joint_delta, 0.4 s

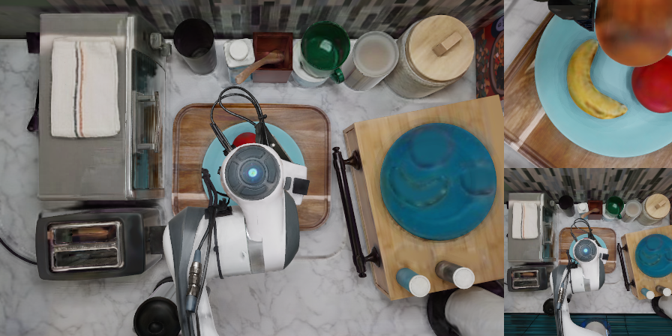R joints -13 1 19 -130 0 129 61, 515 55 183, -1 1 -100, 82 57 0, 61. Camera 499 49 1082, 4 0 -100, -1 -100 0

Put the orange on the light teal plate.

R524558518483467572566460
